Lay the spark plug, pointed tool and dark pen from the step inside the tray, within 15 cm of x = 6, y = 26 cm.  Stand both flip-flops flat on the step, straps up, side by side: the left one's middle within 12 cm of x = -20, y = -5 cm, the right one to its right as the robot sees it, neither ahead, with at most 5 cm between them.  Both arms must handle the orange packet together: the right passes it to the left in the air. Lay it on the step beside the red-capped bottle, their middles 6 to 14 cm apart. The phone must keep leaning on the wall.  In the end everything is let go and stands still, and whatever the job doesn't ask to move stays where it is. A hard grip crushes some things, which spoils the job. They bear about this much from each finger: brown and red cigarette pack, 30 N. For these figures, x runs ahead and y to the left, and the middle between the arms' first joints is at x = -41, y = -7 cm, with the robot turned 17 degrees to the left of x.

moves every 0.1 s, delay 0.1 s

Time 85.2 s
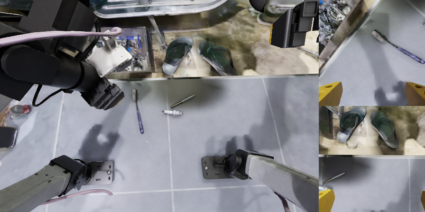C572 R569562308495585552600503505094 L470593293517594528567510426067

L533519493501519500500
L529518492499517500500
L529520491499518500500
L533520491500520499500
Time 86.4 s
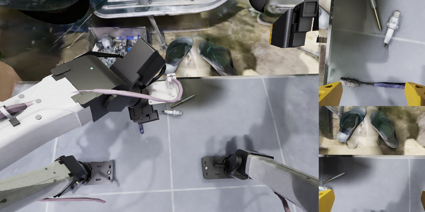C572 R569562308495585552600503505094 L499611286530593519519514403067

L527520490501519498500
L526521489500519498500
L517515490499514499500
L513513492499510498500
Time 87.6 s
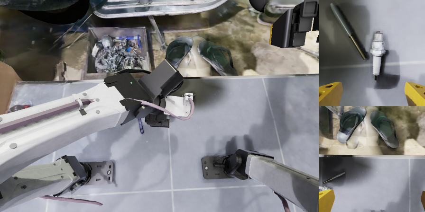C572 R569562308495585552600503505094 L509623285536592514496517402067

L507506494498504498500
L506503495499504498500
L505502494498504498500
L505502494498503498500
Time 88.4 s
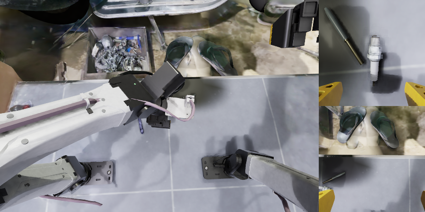C572 R569562308495585552600503505094 L511625283538592512493516402067

L501501498
hold
hold
hold
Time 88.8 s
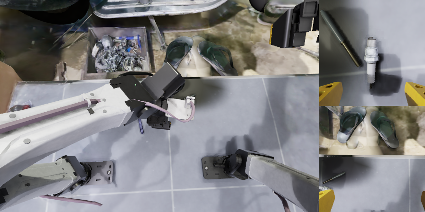C572 R569562308495585552600503505094 L511625283538592511492515402067

hold
L503509502501501500500
L506517502
L503518501500502502500
L501517500
L503512503
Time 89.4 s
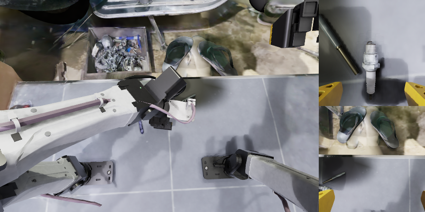C572 R569562308495585552600503505094 L513630283538592511490516402067

L504511503
L501509502
L501507502
L501507503
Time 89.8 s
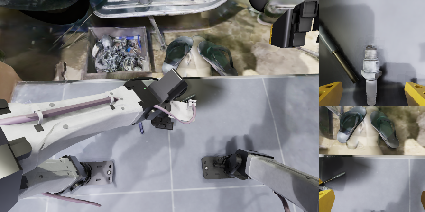C572 R569562308495585552600503505094 L514633284539592510489516402067

L502508504
L502508503
L501508503
L501505503
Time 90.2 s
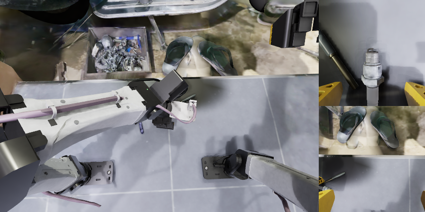C572 R569562308495585552600503505094 L515636285539592510489516402067

L500502502
L499503501
L499503501
L499503501
L499503501
L499503501
L499502501
L499502501500500501460
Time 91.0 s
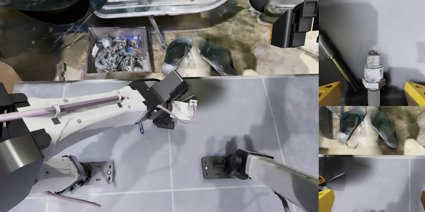C572 R569562308495585552600503505094 L516636285539591511489516402067

L499503501500500501460
L499501502500499500460
L497502498498500501472
L496502498498500501479
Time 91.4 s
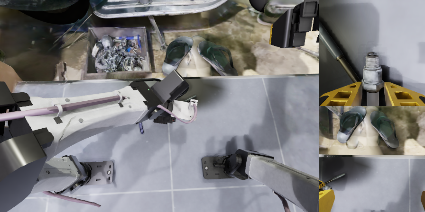C572 R569562308495585552600503505094 L516636286540591512489518402022

L497502498498500501479
L498501499499500501479
L497487501499497501490
L495473503499495501490
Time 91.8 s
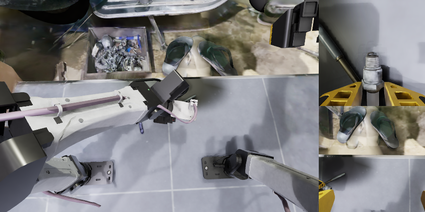C572 R569562308495585552600503505094 L516636285538592511489516402022

L492466514501488499490
L492459528504481495490
L491458544507476493490
L490458553509474492490
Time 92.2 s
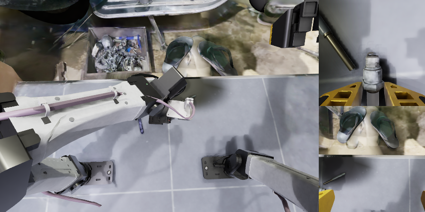C572 R569562308495585552600503505094 L509633287530595508500509400022

L493464545509479493490
L490469543509480494490
L487470545508480494490
L487471544508481495490
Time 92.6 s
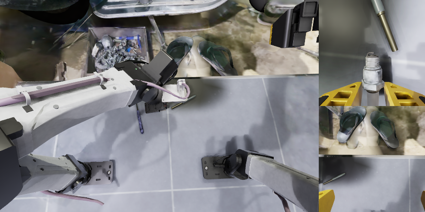C572 R569562308495585552600503505094 L503630297529595516519510402022

L486473547508480495490
L485478547508479496490
L486482543507481497490
L483487543507480498490
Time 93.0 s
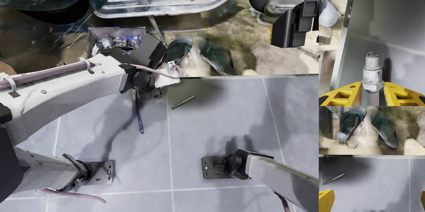C572 R569562308495585552600503505094 L497628309526594523537512408022

L482488546507479497490
L485487543507481497490
L485489546508480497490
L484490548508478497490
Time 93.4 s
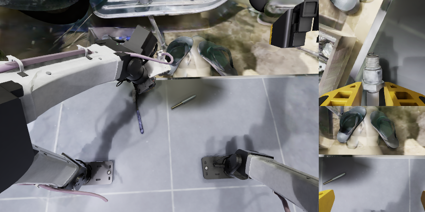C572 R569562308495585552600503505094 L491630317520595525552512415022

L485490544508480497490
L483492545509479498490
L483494548509479498490
L485493545509481498490
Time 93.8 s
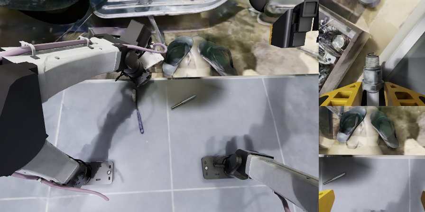C572 R569562308495585552600503505094 L485634327515594529566512426022

L481496545508479499490
L481498546509478499490
L483496545509480498490
L480499544509479499490
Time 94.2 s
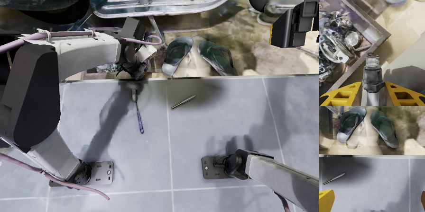C572 R569562308495585552600503505094 L479640336509595531578513439022

L480500547509478499490
L482497545509480499490
L480500544509478499490
L480501546509477500490
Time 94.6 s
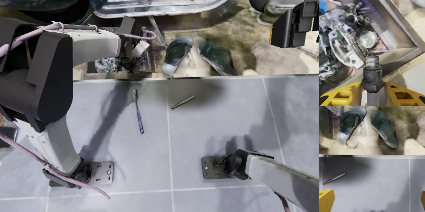C572 R569562308495585552600503505094 L473646344503595532587513453022

L482499543509479500490
L482503540509479500490
L483504538509479500490
L484504538509479500490
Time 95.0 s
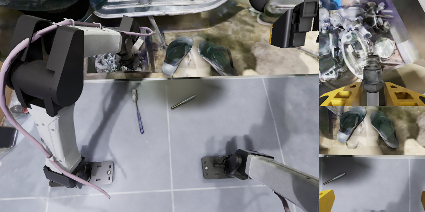C572 R569562308495585552600503505094 L468654352496595532594514469022

L488496532509484500490
L490494528510488500490
L493493527510491500490
L493495527509492501490
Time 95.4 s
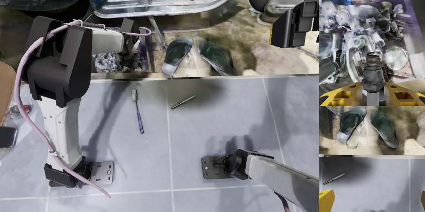C572 R569562308495585552600503505094 L465659356492594532597515479022

L493496525508492501490
L493493525509493501490
L493492524509493500490
L492494522508493500490
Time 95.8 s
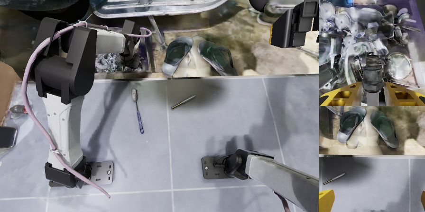C572 R569562308495585552600503505094 L465661358491594533597515482022

L492496521507494501490
L492498519507494501490
L492498517506494501490
L492498514505495501490
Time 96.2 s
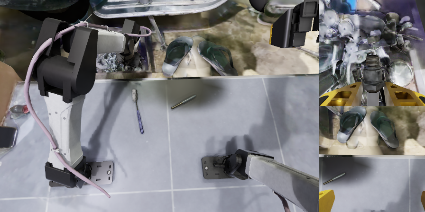C572 R569562308495585552600503505094 L465662360491593534597516484022

L492497513505495501490
L493497512505495501490
L492497512505495501490
L492497512505496501490
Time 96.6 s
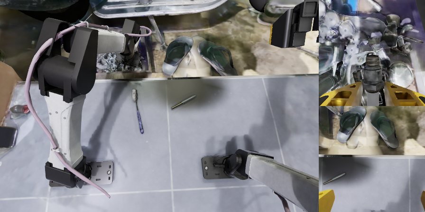C572 R569562308495585552600503505094 L465662361490593535598516485022

L493497510504496501490
L493497509503497501490
L495497507502497501490
L497497505
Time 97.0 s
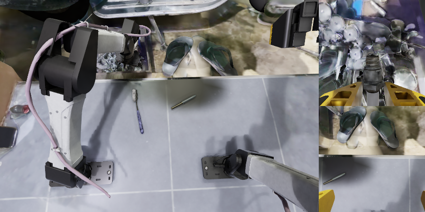C572 R569562308495585552600503505094 L463662362489592537598516487022

L498496504
L499496503
L499496502
L500496502
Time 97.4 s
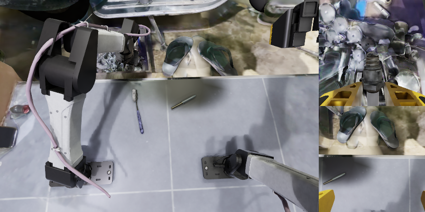C572 R569562308495585552600503505094 L462662363488592537598517489022

L501496502
L502496502
L502496502
L502497501
L502497501
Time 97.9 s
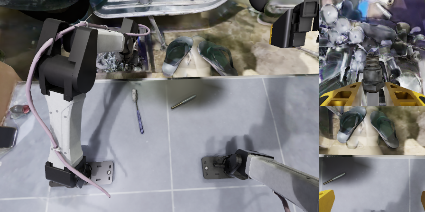C572 R569562308495585552600503505094 L462662363488592537598517489022

L502498500
L502498500
L502498500
L502498500
L501498500
L502498500
R500500500500500500490 L502498500501501500524
R500500500500500500490 L501498500501501500524
R500500500500500500495 L500498500501500500519
hold
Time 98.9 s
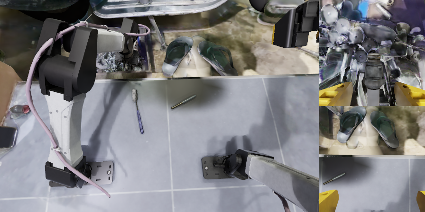C572 R569562308495585552600503505084 L462662363488592537598517489045

hold
hold
R508506497498505501500 L500494497
R516512495496510501500 L501490495
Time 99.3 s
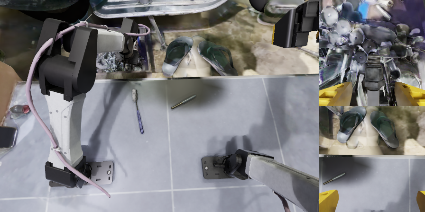C572 R569562308495585552600503505084 L462662363488592538598517489045

R526519491494517501500 L501483494
R532523489493522501500 L502477494
R536524488494525500500 L503470489500499499500
R538523488495526500500 L505467484
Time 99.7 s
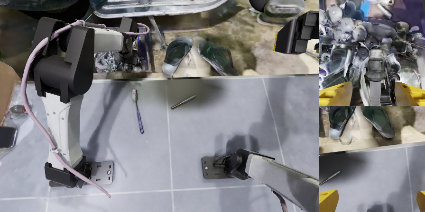C572 R577570306502590544599505487084 L462657361488592538598517490045

R538521486495526499500 L509465477499498498500
R537520486496526498500 L511464472499496497500
R526513490498519497500 L510474478499497497500
R527514489498520497500 L509476476499496497500
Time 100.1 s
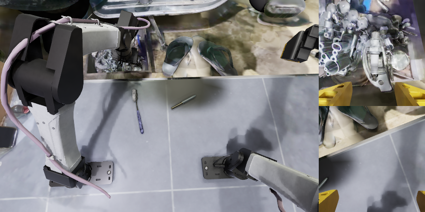C572 R588578302512593536593503463084 L464646355489592537598516492045

R531516489498522496500 L508478470497495497500
R526512489498519497500 L508484473497496498500
R527513488498520496500 L511480474499496497500
R531517489499521495500 L510480468498495497500
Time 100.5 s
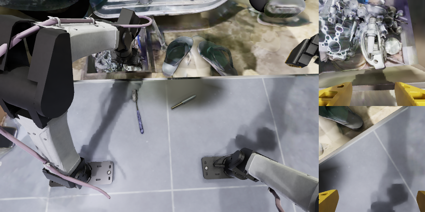C572 R595582300520593532585500448084 L466640348489593535599514495045

R526515489498518496500 L507485472498496497500
R527516487498519496500 L509483472499496497500
R531518488498522495500 L509483467498495497500
R526516489498519496500 L508487471497496498500
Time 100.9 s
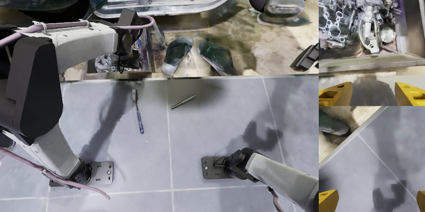C572 R603588298528592526574497433084 L468634338489594532599512499045

R527517488498520495500 L509485471498495497500
R531519488499522494500 L509486466498495497500
R527516488498518495500 L507490469497496498500
R527518486498520495500 L509488469498495497500
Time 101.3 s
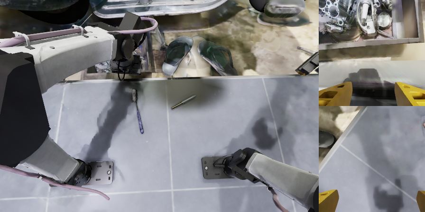C572 R611594296536591519560493420084 L471629329490595531600509502045

R531519486500522493500 L508489465497494497500
R526516487499518494500 L506493468497496498500
R527518485498519494500 L509491468498495497500
R530519486500521492500 L508491463497495497500
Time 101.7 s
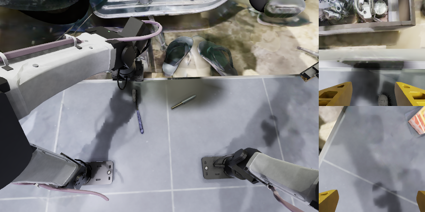C572 R618599294543589514546491412084 L473625321491595530600507506045

R526516486500519493500 L506494468497495498500
R526518483499520493500 L508493468497495497500
R530518484501521491500 L508495463496494498500
R525515485500518493500 L506497467496495498500
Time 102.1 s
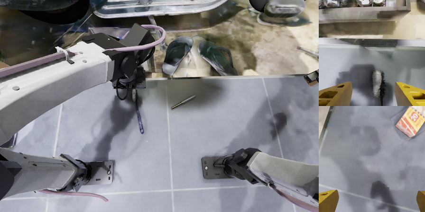C572 R627605292552585508529492405084 L475622310492596527599506509045

R525518482499519493500 L508496467497494497500
R530519484501521491500 L507497462497494498500
R524516484500518492500 L506499467496495499500
R524518482500519492500 L506498467497494498500
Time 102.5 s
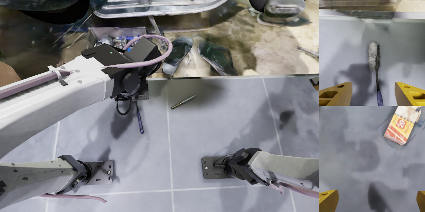C572 R634611289557582500512492401084 L478620300493596526599504512045

R529518482502520489500 L506498463496493498500
R524515483501517491500 L505500467496495499500
R521518481500517493500 L505504469496493498500
R522515484502517491500 L504508469496493498500
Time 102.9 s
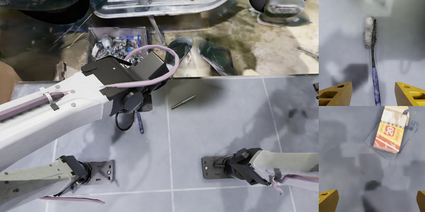C572 R641616287564577494496496400084 L481618291494597525599502516045

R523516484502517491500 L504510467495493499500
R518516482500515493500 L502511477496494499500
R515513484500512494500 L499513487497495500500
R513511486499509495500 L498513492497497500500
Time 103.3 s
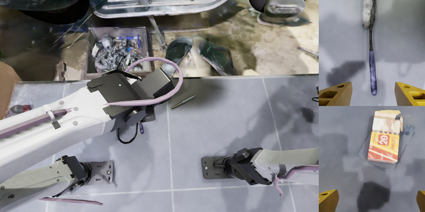C572 R648621285568572489484501401084 L481621284494597522598501521045

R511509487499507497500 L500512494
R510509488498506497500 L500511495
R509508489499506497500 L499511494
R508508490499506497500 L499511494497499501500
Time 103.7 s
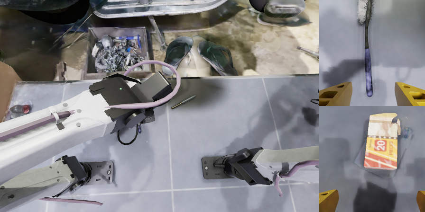C572 R650624284570571488480502402084 L481623284495597523597500522045

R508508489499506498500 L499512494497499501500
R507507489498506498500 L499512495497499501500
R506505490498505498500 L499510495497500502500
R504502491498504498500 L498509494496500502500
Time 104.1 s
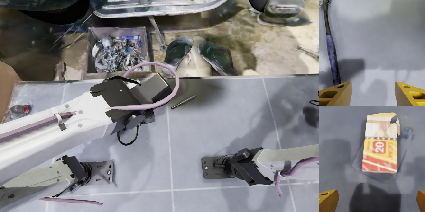C572 R652626283570570486478502402084 L481624284496597523597499523045

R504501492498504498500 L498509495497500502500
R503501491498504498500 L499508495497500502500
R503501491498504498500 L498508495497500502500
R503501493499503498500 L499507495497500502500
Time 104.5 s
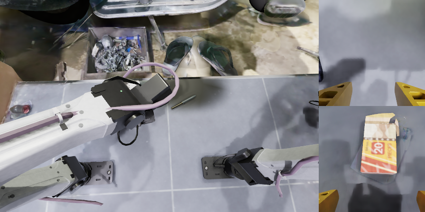C572 R652626282570569485477502403084 L481625284495597522597500524045

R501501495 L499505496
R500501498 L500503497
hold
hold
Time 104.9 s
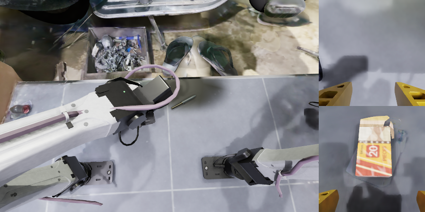C572 R653626281571569483475502403084 L481626283494598520597501524045

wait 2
R510508501 L486500502500500500509
R519517501 L473500504500499500509
R520520499 L463497506501499499505
R518514502 L464493510502500498500
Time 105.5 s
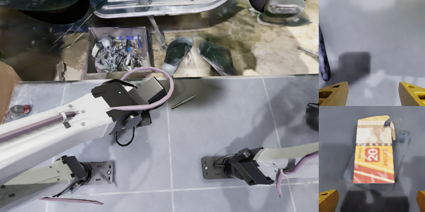C572 R656632280570569480472501404084 L474628282492598518596503527054

R517504506501497500500 L468493509502502498500
R515499509502497499500 L476495507502504499500
R515497509502497499500 L480495505502504499500
R515496509502497499500 L483495506502504499500
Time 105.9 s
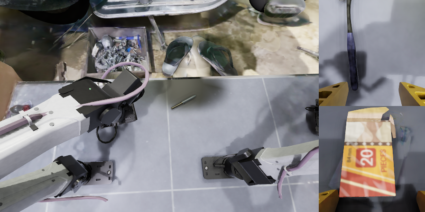C572 R658636279569569479472499404084 L464628284492598518596502528054

R515496508503497499500 L485495506502503499500
R513498508502497499500 L488495505502503499500
R511499508502497500500 L490495505502503498500
R510499508502496500500 L490495505502502498500
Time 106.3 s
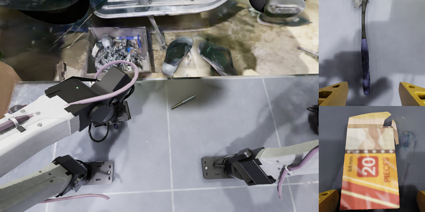C572 R661636279570568480472501404084 L460628284492598518596502528054

R509500507501496500500 L490495505502502499500
R508502507501496501500 L491495504502502499500
R507502507501497502500 L492496504502502499500
R506502507501497502500 L494496503502502499500
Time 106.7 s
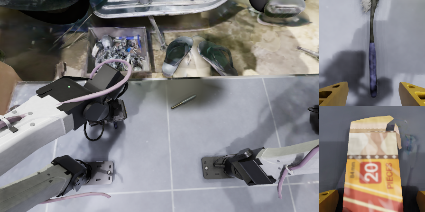C572 R663636279571567480472502404084 L457627285493598518596502528054

R505502507501497502500 L497496503
R503502506501496502500 L498495503502502499500
R503502507501496502500 L498495504502501499500
R503502506501496502500 L498495504503501499500
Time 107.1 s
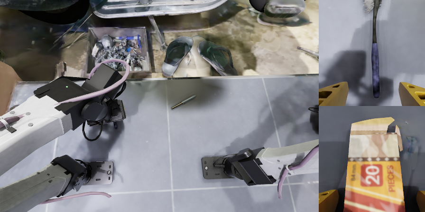C572 R663636279571568481472502404084 L457628285493598517596502527054

R502502506501497502500 L499495504503501499500
R501502505500497502500 L499496503
R500501504 L499498502
R499501502
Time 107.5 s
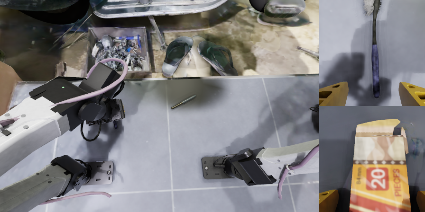C572 R664636280571568483474502403084 L457626285494598519596501526054

R498501501
R498501501
R498501500
R498501500 L498510503500498500500
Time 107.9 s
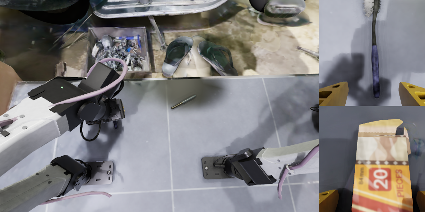C572 R664636280571568483475502403084 L457626286494598520597501526054

L496518504500496500500
L495519501498497501500
L496520499497498501500
L498518501497498501500
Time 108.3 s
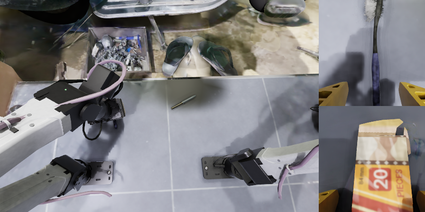C572 R664636280571568483475502403084 L456631288494597522596499529054

L499517500497499501500
L499512498497499501500
L500510498
L501510499
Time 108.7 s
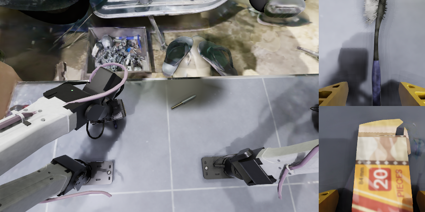C572 R664636280571568483475502403084 L456634288494597522596499529054

L501512499
L501513499
L501513499
L500510498
